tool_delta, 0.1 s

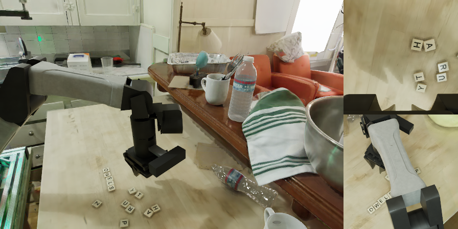R -78 428 471, 7 100 0, -73 5 -69, 28. Camera 482, 2 46 89, 100 -4 0

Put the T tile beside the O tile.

R515511508499498486501
